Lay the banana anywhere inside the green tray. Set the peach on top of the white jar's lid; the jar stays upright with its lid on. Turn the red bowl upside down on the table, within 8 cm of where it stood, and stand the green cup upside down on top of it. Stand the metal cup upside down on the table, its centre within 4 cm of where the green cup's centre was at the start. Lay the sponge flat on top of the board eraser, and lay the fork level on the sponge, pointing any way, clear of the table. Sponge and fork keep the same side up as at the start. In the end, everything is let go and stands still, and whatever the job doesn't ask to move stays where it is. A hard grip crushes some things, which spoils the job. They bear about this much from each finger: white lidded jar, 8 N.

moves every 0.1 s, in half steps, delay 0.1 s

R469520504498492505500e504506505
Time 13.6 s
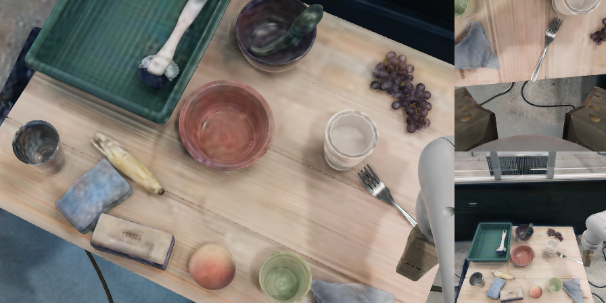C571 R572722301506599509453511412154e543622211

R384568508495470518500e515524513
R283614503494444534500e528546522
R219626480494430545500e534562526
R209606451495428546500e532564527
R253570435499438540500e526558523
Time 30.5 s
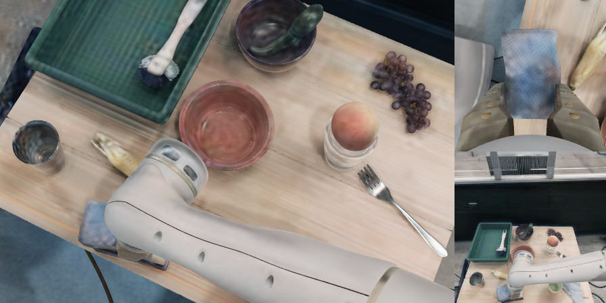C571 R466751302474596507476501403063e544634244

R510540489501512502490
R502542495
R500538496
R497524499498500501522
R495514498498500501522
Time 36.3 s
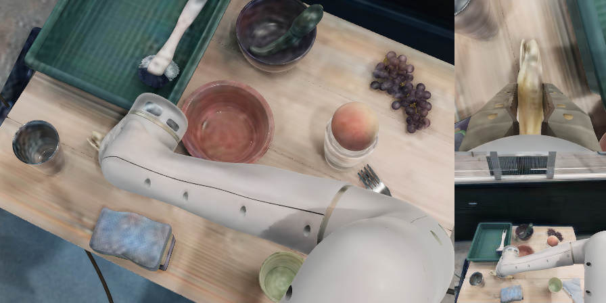C571 R456764338473594523436500423030e539647272

R504450505
R503462505
R501480502
R501490502
R503496501
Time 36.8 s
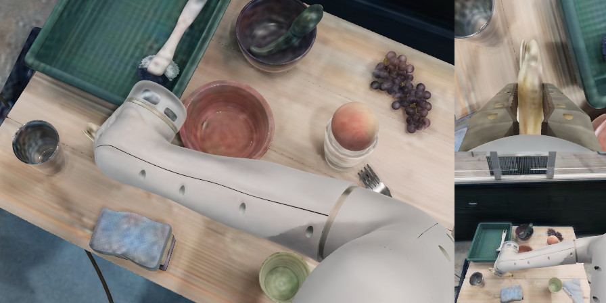C571 R456757339473593523436501423030e538642269

R503496501
R503496501
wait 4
R499488512499506498490
R498478523499510498490
R490470545500518500490
R489470561497524499490
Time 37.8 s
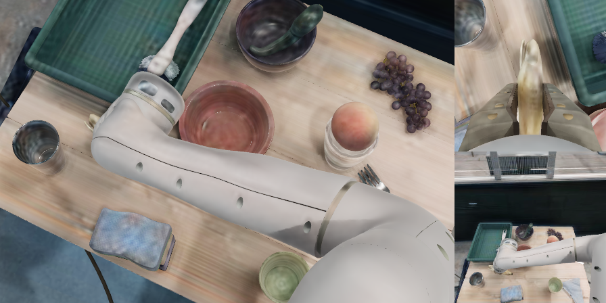C571 R457753343476594525429500429030e537641271

R490478549499516498490
R489488552499518498490
R495496564499526498490
R490498558499522498490
R489504556499522498490
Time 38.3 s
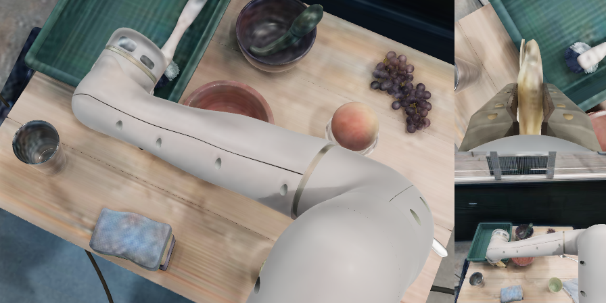C571 R455749358482594528416501446030e531641279

R489504567500526500490
R487504557500522500490
R487508557499522498490
R489508565500526500490
R487508557500522500490
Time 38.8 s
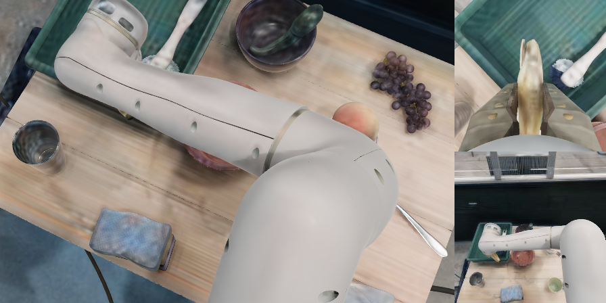C571 R454748375490594531406501467030e524644289

R489512556500522500490
R489516565502526499490
R489516556502522499490
R488528550500520500490
R491542555502522499490
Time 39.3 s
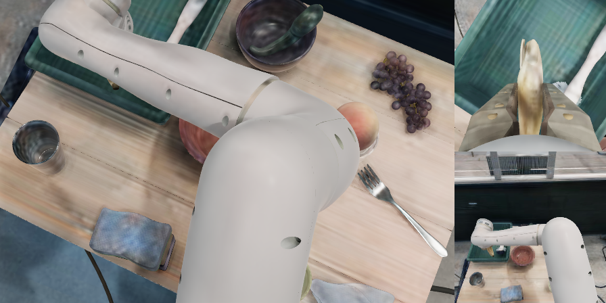C571 R453751389497594534401501488030e516649299

R490544545502518499490
R490554531500512500490
R494566529500510500490
R494552516500506500490
R493542503
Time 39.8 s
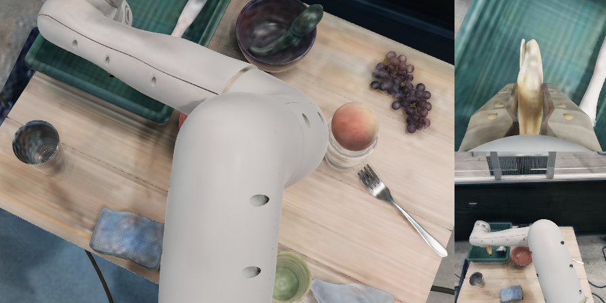C571 R452763398501594535400501500030e511657307

R496542502
R497540499500500500522
R497526499500500500522
R498512501500500500519e504520503
R497508499e504516500
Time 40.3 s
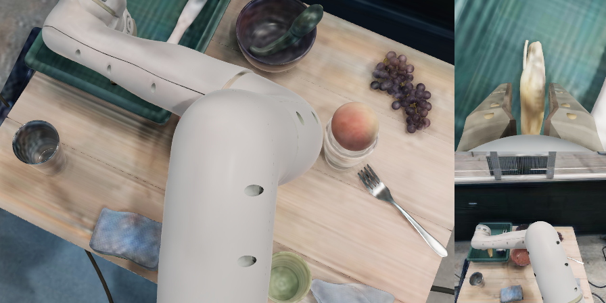C571 R451769398501593536400501501051e510660309

R499496494
R502484490
R501460488
R500442487
R500444491500500500480
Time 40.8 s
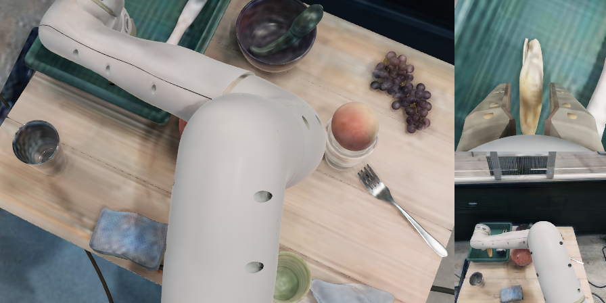C571 R451762396501594535400501501051e512659307

R499458494500500500480
R500482496500500500489e507500492
R499494498e507508497
R502504499
R502504499
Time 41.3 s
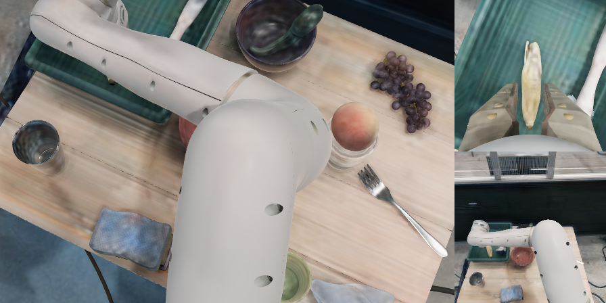C571 R451756395501594535400501501032e513656305

R502504499
R500504500
hold
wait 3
R505498491499496498500e506498495
R522490467498486492500e526492476
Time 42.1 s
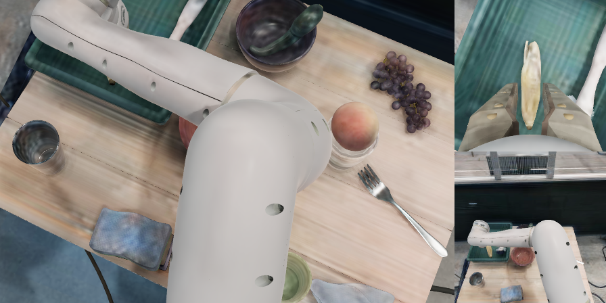C571 R451757395501594535400501500032e515655302

R546476434498474486500e552484451
R568458406498466481500e572474424
R582442384500458476500e586466400
R590430371501450469500e586462382
R594422365503448463500e582460369
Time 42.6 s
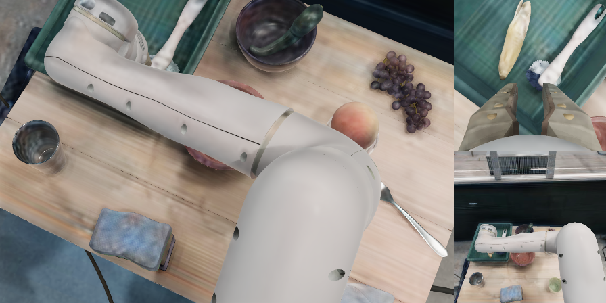C571 R466747369508594534409521464032e529650285

R592420366504450461500e570458363
R588422372504452461500e558458360
R581428385504456461500e544462369
R569438401504466463500e529468387
R551454425503476470500e516474413
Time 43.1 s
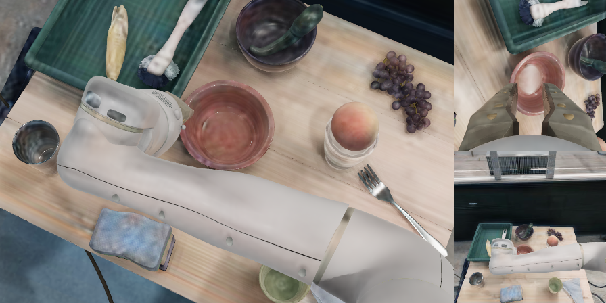C571 R486730339524587543445549432032e542642257

R531472454502486481500e508482446
R516486482501494493500e504492476
R505494496
hold
hold
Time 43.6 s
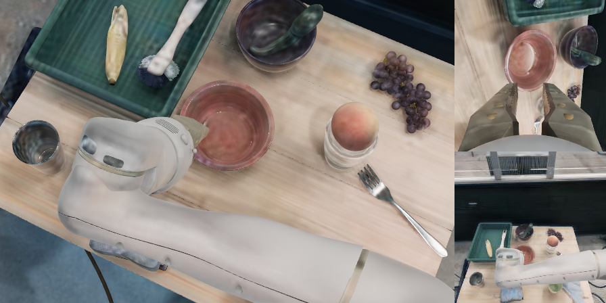C571 R490727333528585545454553429032e544640248

hold
R500514500
R500528500
R499554498e490490525
R497570499e488490535
R502556499
R499558503
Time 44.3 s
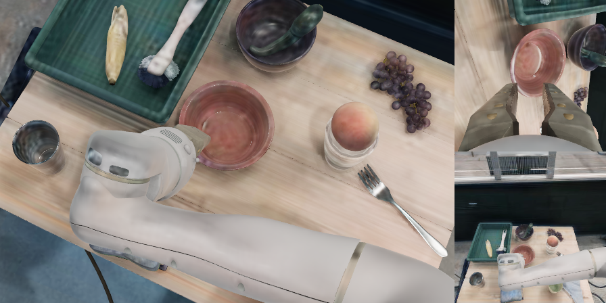C571 R490738333529584546454554429032e543640253

R499570503
R500570500e495518542
R503568505e494516543
R510566517
R505552511
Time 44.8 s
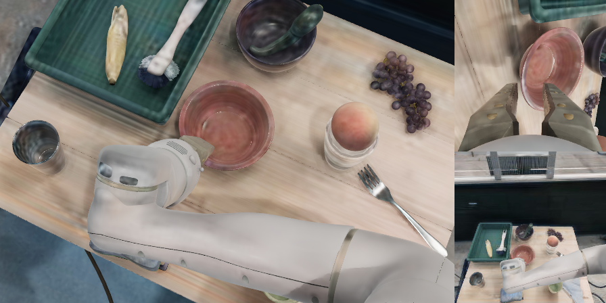C571 R492754335529584546454554430032e544646260

R505542511
R509538518
R506532513
R501520506
R499510503e494498511
